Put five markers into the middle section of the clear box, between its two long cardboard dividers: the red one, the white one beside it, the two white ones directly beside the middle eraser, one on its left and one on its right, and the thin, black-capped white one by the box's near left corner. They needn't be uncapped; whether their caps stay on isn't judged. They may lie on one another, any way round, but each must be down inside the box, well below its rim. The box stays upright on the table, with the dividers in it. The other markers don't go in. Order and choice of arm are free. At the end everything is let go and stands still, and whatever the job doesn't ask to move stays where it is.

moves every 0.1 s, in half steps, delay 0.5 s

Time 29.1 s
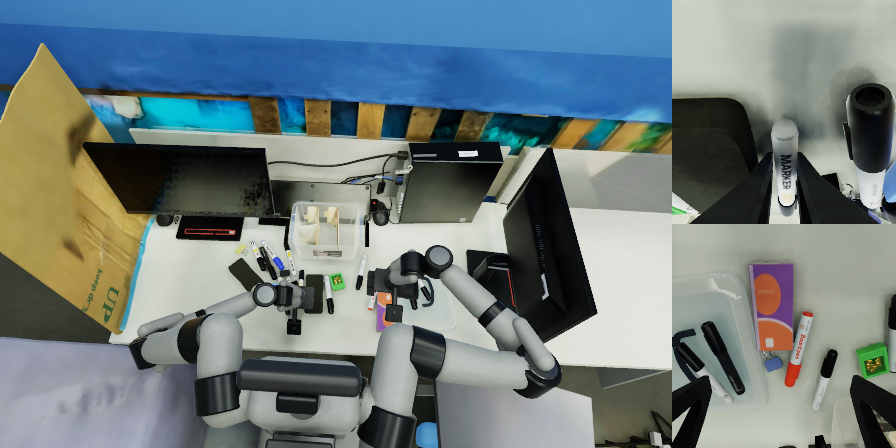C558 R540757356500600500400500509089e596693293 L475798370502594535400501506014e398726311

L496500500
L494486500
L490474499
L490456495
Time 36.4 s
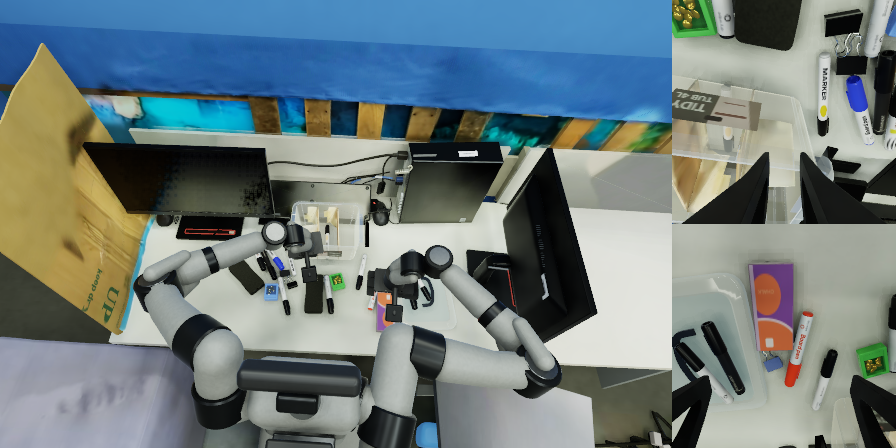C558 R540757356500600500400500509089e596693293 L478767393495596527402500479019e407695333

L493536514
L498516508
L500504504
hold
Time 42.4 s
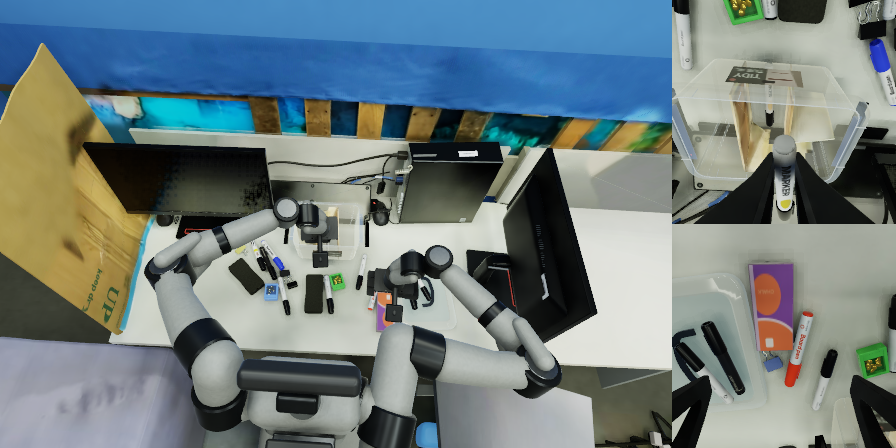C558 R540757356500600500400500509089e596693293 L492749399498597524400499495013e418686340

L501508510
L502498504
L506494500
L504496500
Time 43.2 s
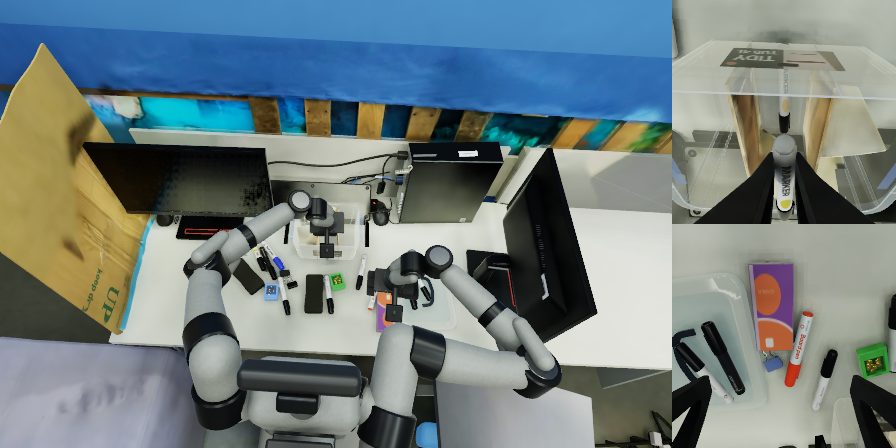C558 R540757356500600500400500509089e596693293 L496764412500598522400500499013e432697346

hold
L508520504496500500500
L514542505492500500500
L514568503484500501500
L506580498476500499500
L504574498478500499500
L508564496482500499500
L508552494488502499500
L504546494494502498500
L500536494
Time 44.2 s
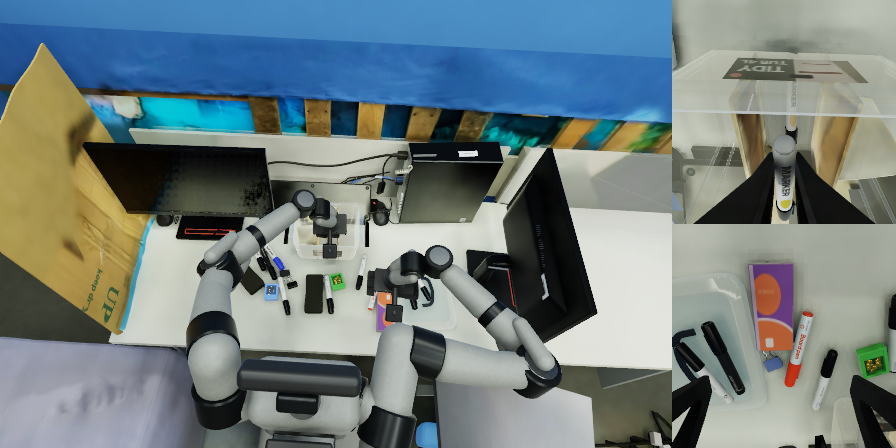C558 R540757356500600500400500509089e596693293 L498772413500599515400500499013e439700347

L496530496
L496516498
L500508496
L500504496
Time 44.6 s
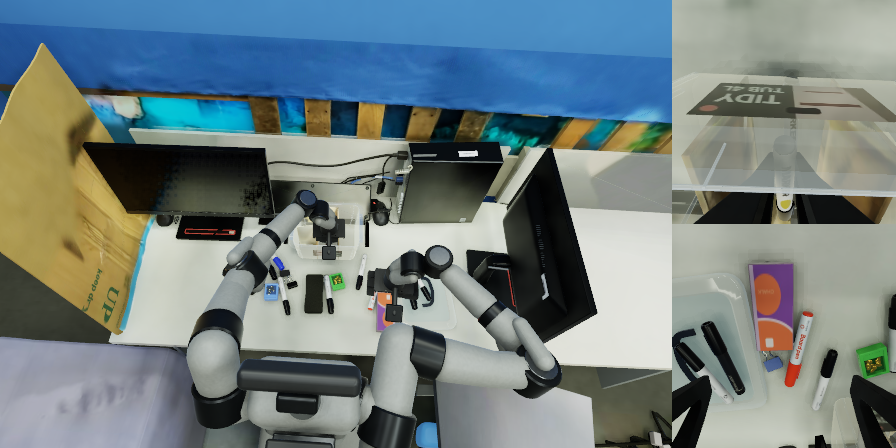C558 R540757356500600500400500509089e596693293 L498784413500600505400500499013e450704349

hold
L496504498
L498504498
L496504498
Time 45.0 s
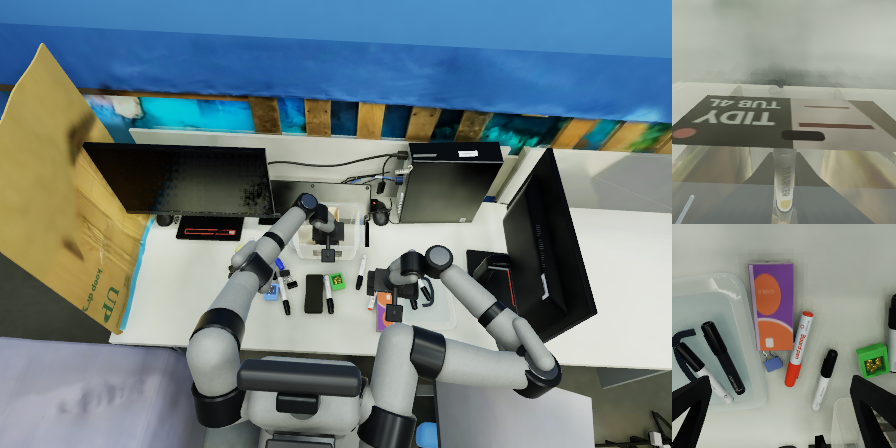C558 R540757356500600500400500509089e596693293 L497788413501600504400501499013e453706349

hold
hold
hold
hold
hold
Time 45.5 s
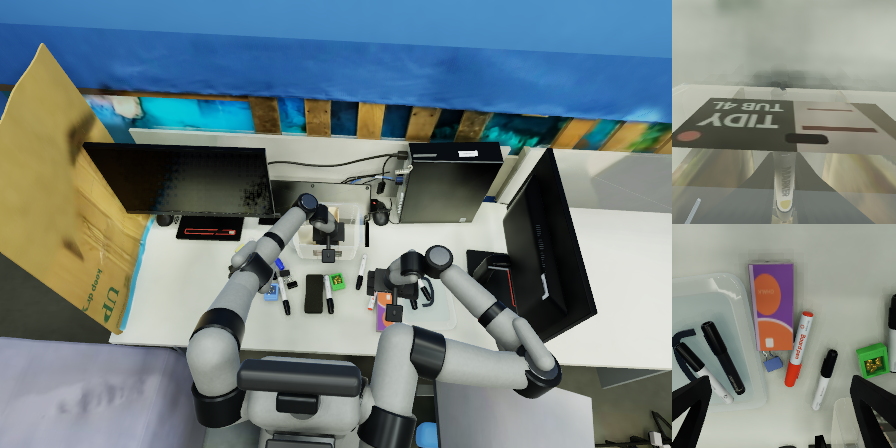C558 R540757356500600500400500509089e596693293 L498788413501600504400501499013e453706349

R500500500500500500460 L500500500500500500514
R500500500500500500460 L502500500500500500506
R500500500500500500460
R500500500500500500469
R500500500500500500486
hold
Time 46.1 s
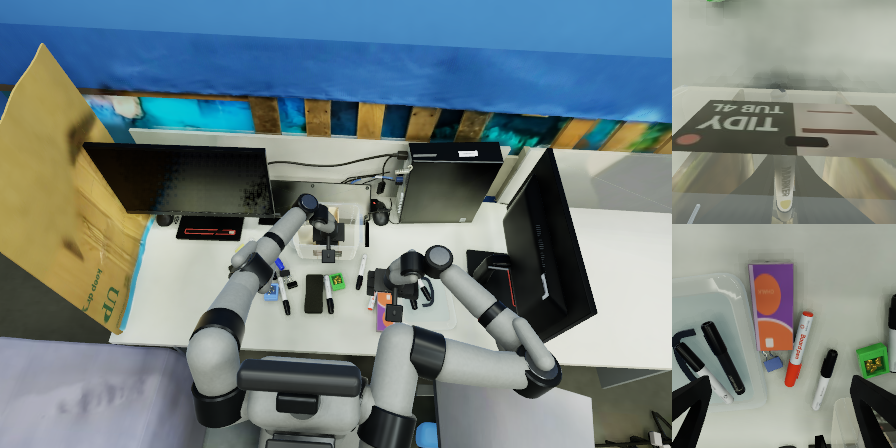C558 R540757356500600500400500509083e596693293 L498788413501600504400501500014e453706349

hold
hold
hold
L498486502
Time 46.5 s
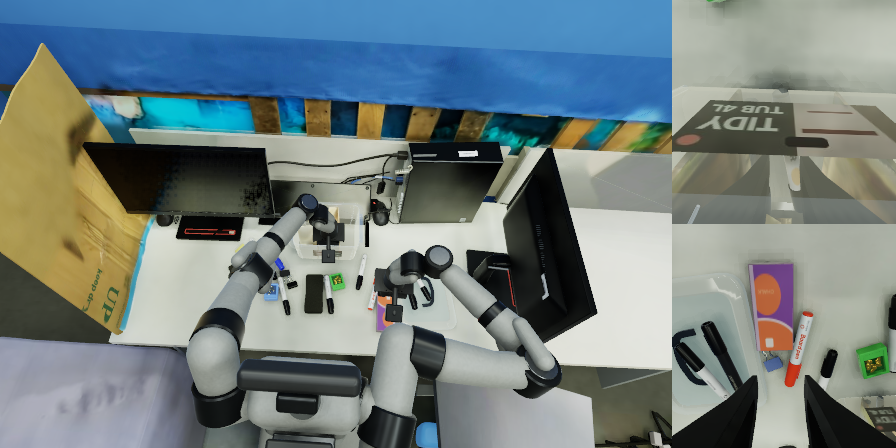C558 R540757356500600500400500509027e596693293 L498788413501600504400501500019e453706349

L496474504
L492454508
Re498480502 L489440513
Re498476502 L487426515
R502496504 L483420515
R504496508 L466422500
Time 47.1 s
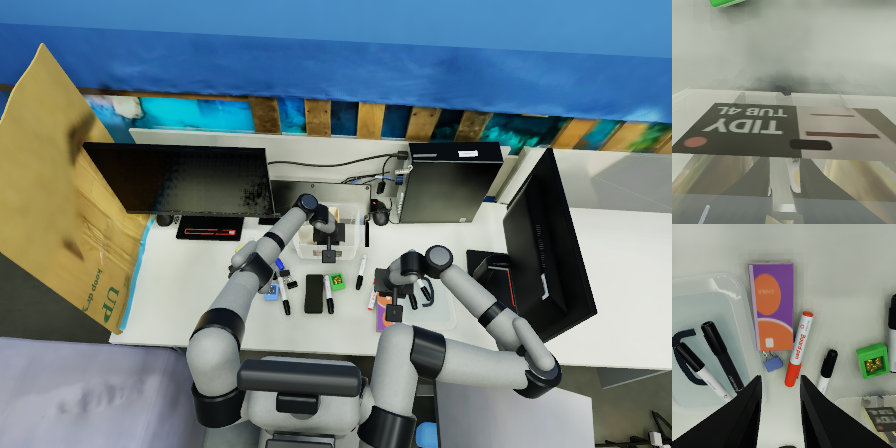C558 R540757356500600500400500509024e596693293 L498788412501600503400501499019e452705349

L451426485504502502500
R502502498 L416440465506500504500
Re496478502 L389448452508498504500
R492522506506502496500e496494504 L376464439506500504500
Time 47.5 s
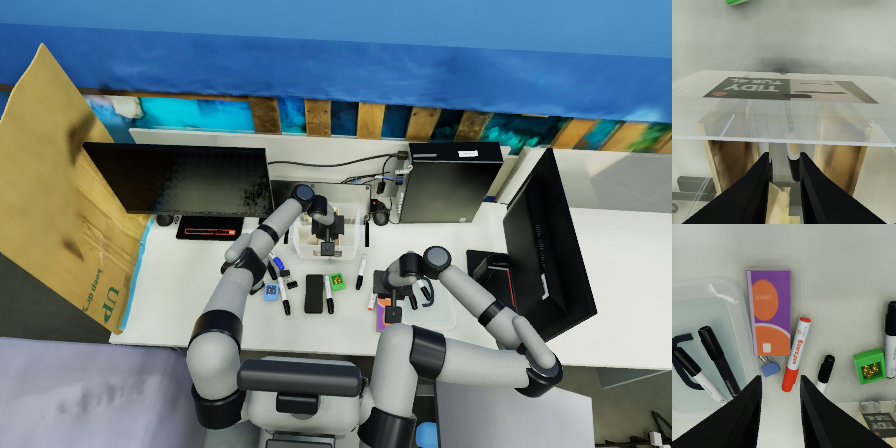C558 R539757355500600500400500508024e596691293 L497776413502600502400502500019e448700349

R487538519514506491500 L374476435508500502500
R459558524525508487500 L380486431508502502500e385464420
R435574514529508484500 L382492429508502502500e397466414
R429588512533510480500 L388500434506500502500
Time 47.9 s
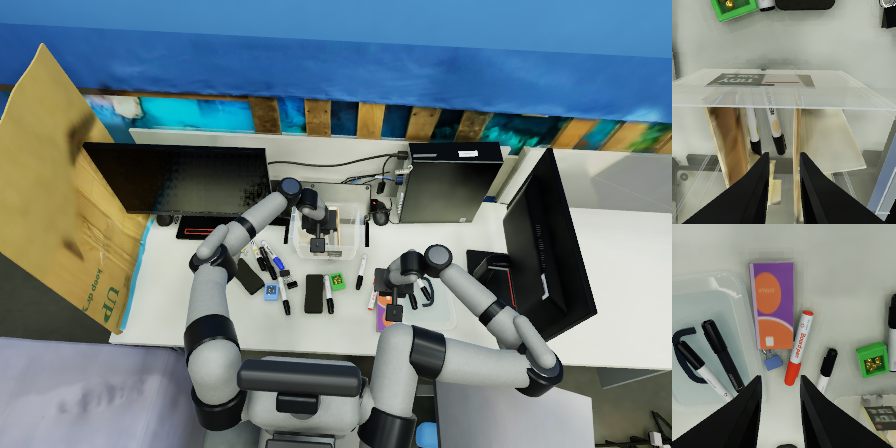C558 R540757356500600500400500509024e596691293 L488763408502600505400502502019e432691346

R435592520537514478500e459632510 L396500438504500502500
R455590511525510487500e462590506 L419500449
R478580507514504493500 L435498458504500500500
R511556517510504493500 L460498468
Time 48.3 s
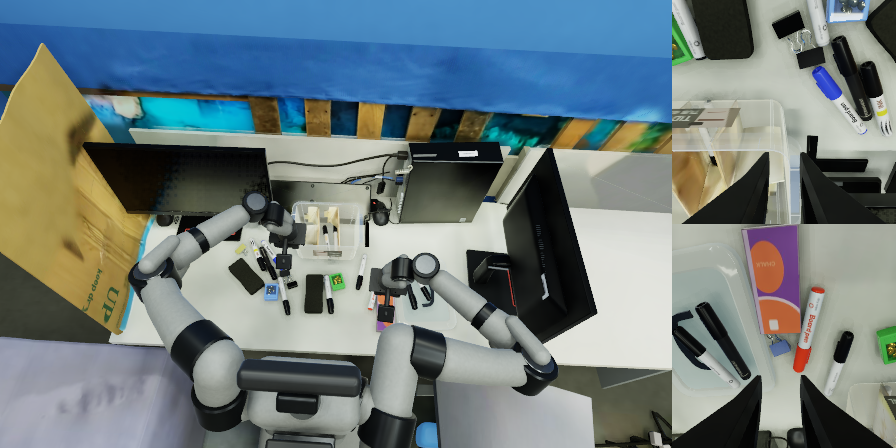C558 R538765362511598515402508516024e594697295 L466758394501599510400501506019e408682333

R502550500e496500506 L476500473
R494528494e501484510 L487500489
R498504502 L498500494
R498492508
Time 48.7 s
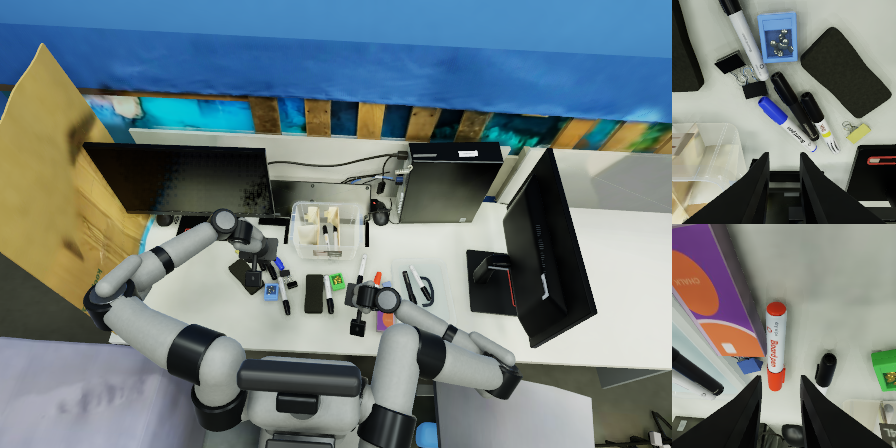C558 R529783365526591533405518526024e589718296 L449758383501599513400500506019e396676319

R496496502
R496498500
R496498500
hold
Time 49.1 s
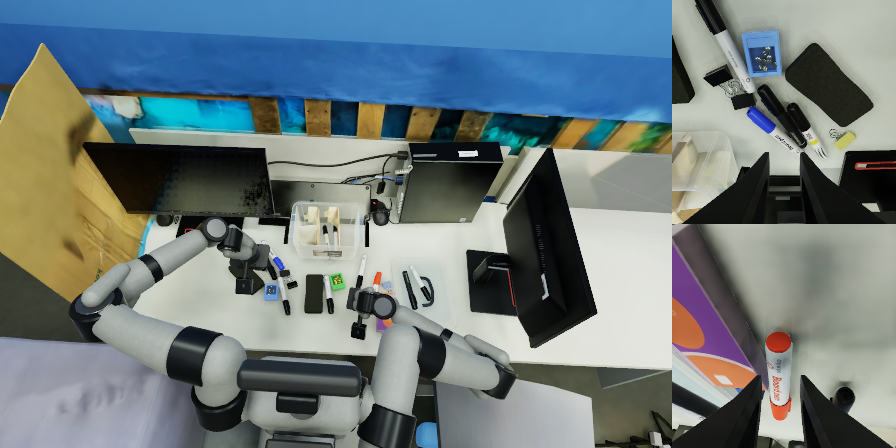C558 R531791365528590533406519528024e587720296 L444758379501599514400500506019e393674314

hold
hold
hold
hold
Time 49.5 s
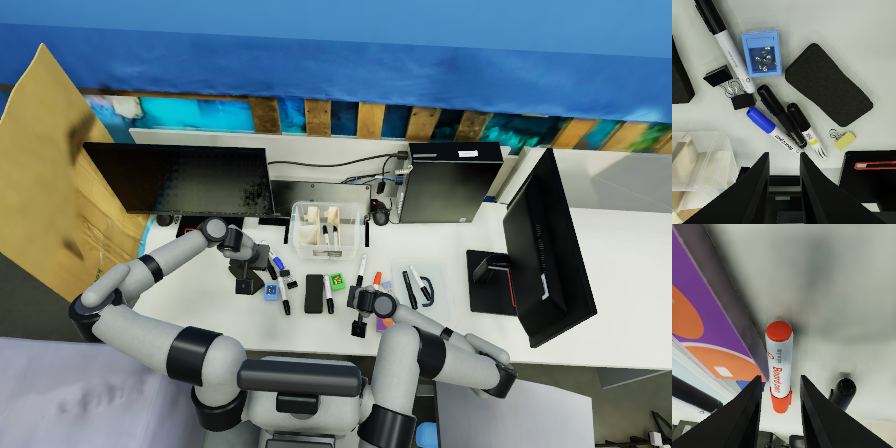C558 R531791366528590534406519528024e588720296 L444758379501599514400500506019e393674314

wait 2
R500506502
R500512504
R500516504
R500520504e497488512
R500520502e499486514
R504514508
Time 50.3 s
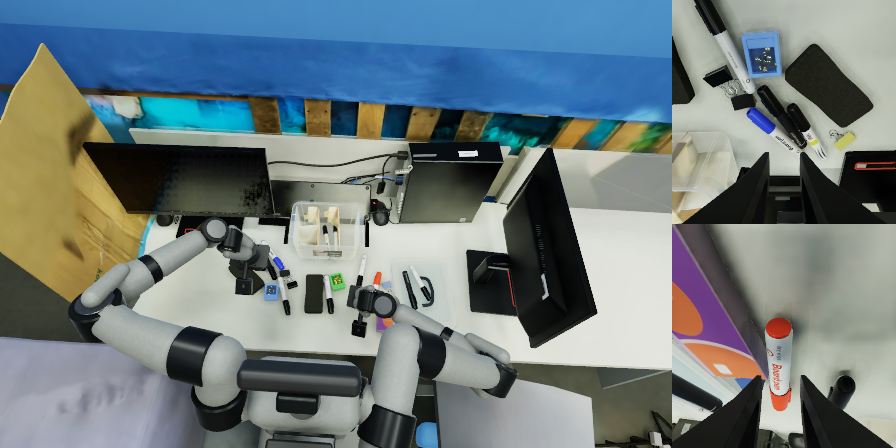C558 R531790366528590535406518528024e588719297 L444758379501599514400500506019e393674313

R505508514
R502514508
R502516506
R502516504e498494508
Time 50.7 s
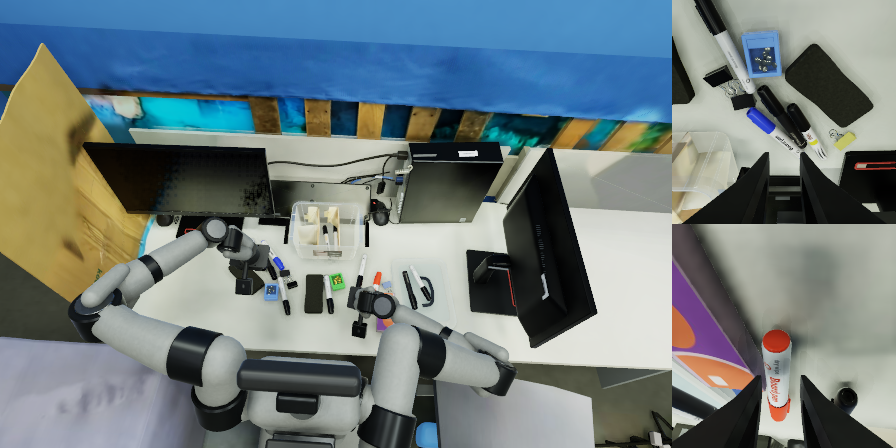C558 R531794366527590534406519527024e587719297 L444758379501599514400500506019e393674313

R500510502e498492508
hold
hold
R500500504
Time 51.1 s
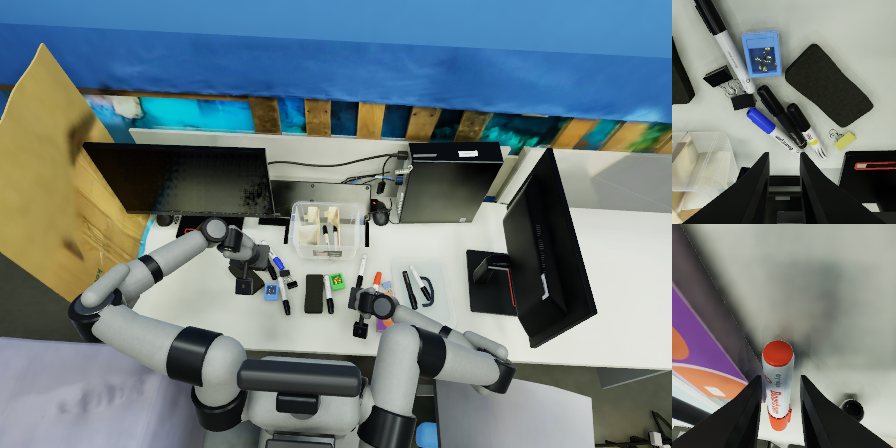C558 R532796367528590535406519527024e587718298 L444758379501599514400500506019e393674313

R500500504
hold
hold
hold
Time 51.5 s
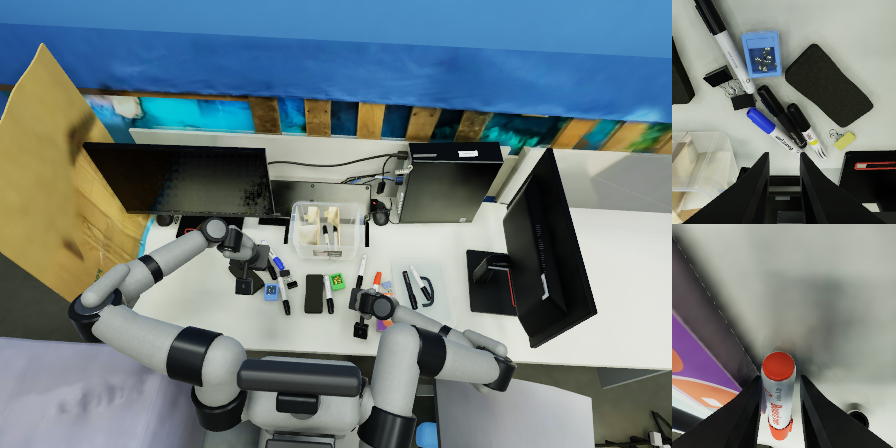C558 R533798367528590535406519528024e587718299 L444758379501599514400500506019e393674313

R500500500500500502495
R500500500500500502495
R502500500500500500494
R500500500500500500494
R502500500500500500495
R502500500500500500494
R500500500500500500495
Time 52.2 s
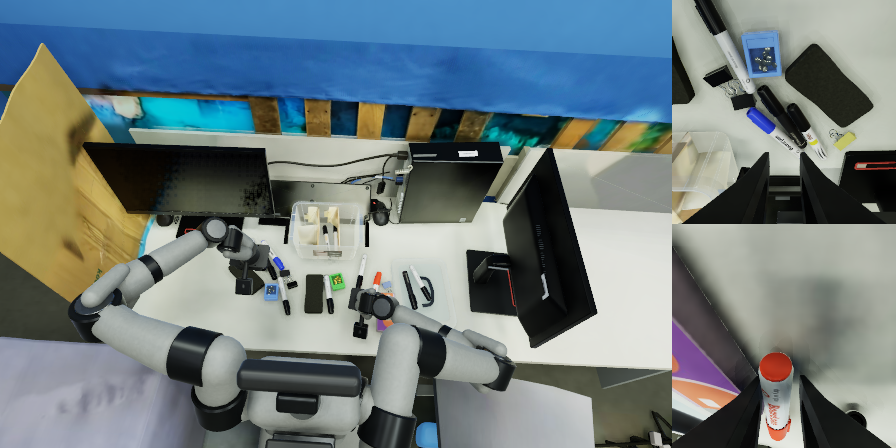C558 R532798367527590535405518527021e587718299 L444758379501599514400500506019e393674313

R500498500500500500495
R502498500500500500507
R504500502
R506486500
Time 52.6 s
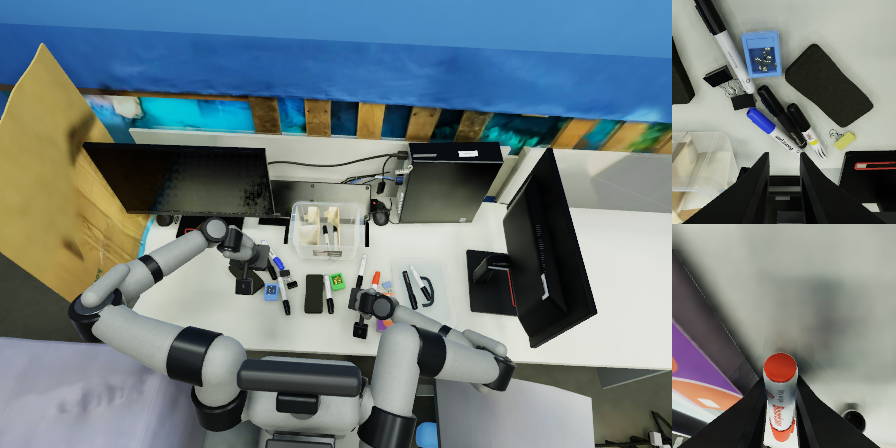C558 R532798367527590535405518527017e587718299 L444758379501599514400500506019e393674313

R502474498
R498454496
R492442496e509454512
R494420506498498500500e509436518
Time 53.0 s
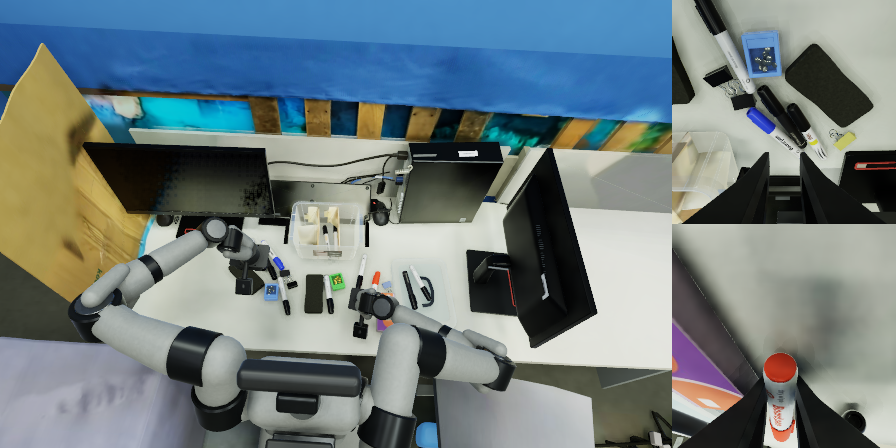C558 R532798367527590535405518527017e587717299 L444758379501599514400500506019e393674313

R495402516496494500500
R486384535496490502500
R480378543496488504500
R465396552496488506500e485440545
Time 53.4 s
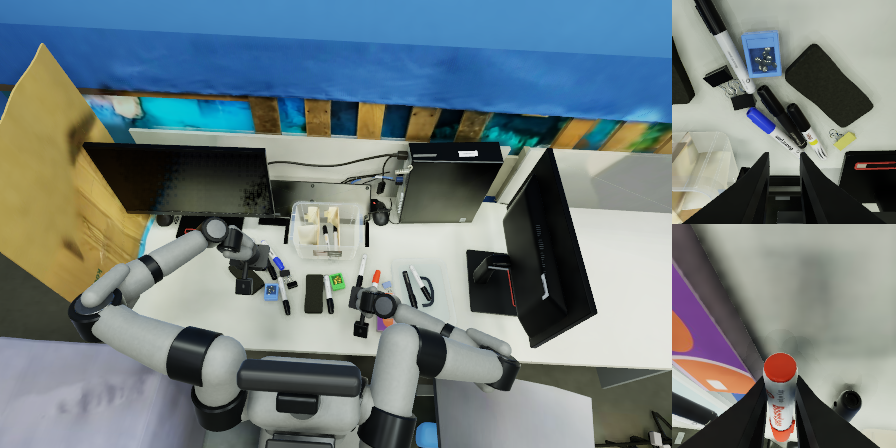C558 R532792367526590535405516527017e588714299 L444758379501599514400500506019e393674313

R453414559494486506500e473456558
R440442572492486508500
R426458580493484510500
R415482591493484510500
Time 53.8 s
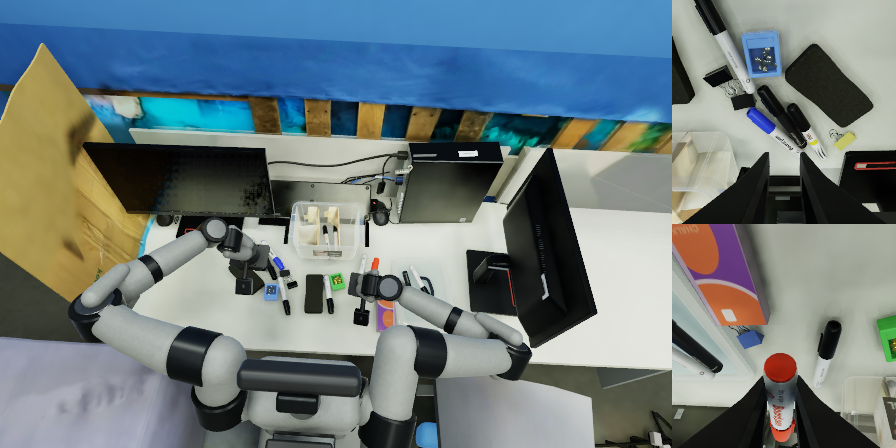C558 R530774371521592532404514523017e589702304 L444758379501599514400500506019e393674313

R405496592491482511500
R407504585492484508500e403512586
R413502581494486508500e400500574
R426502568496488506500
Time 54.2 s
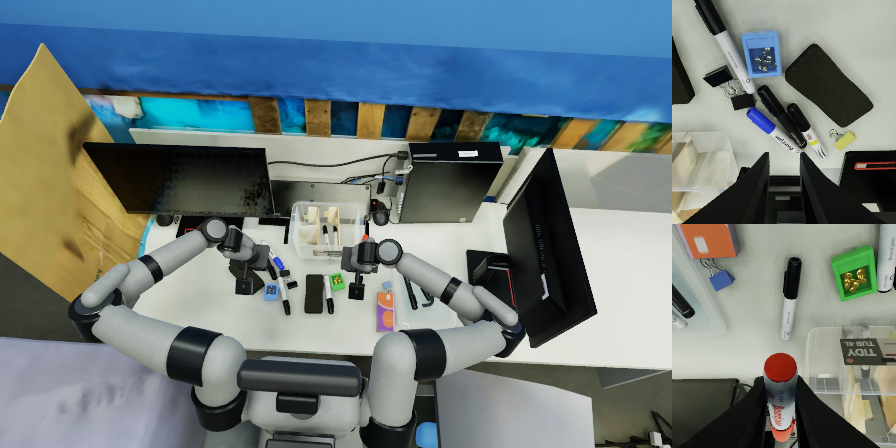C558 R521759384513595529401509514017e583696315 L444758379501599514400500506019e393674313

R437508556496490506500
R462512538498494504500
R484510529
R493506510
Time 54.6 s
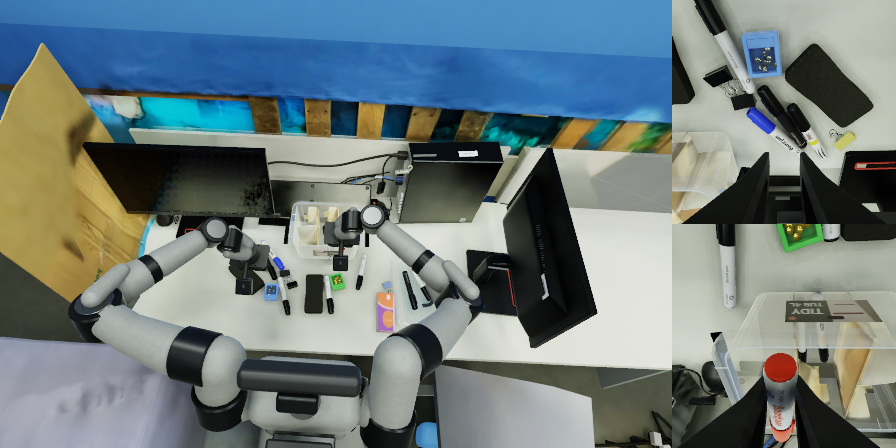C558 R506759402505597524400503505017e568701330 L444758379501599514400500506019e393674313

R496504502
R494502498
R494500498
R494500498
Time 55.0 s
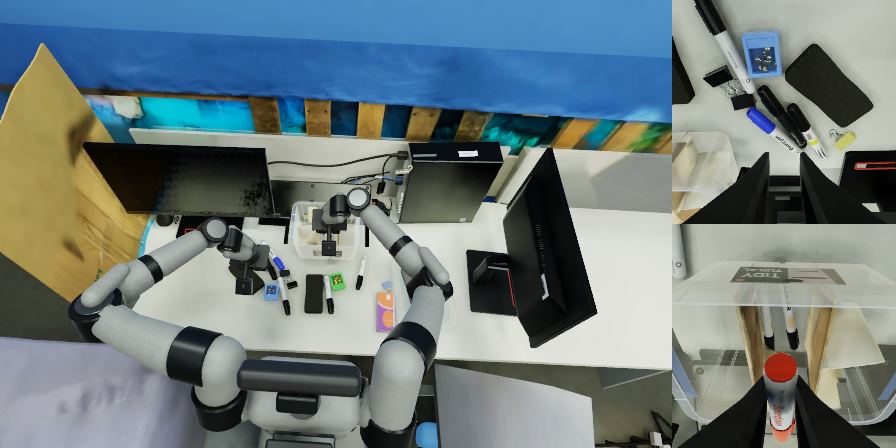C558 R498761412500598522400500501017e554702339 L444758379501599514400500506019e393674313

R494500498
R496500498
hold
hold
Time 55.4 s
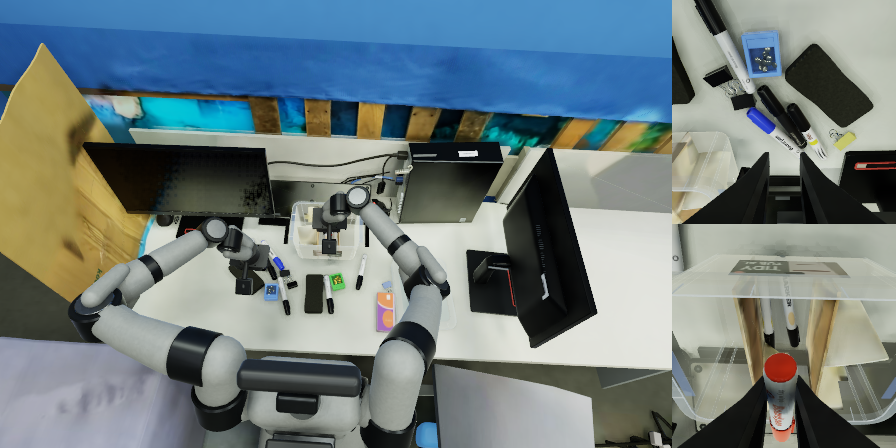C558 R498762414501597522400500501017e553702339 L444758379501599514400500506019e393674313

hold
R494524500496500498500
R488546501492500498500
R486570497486500501500
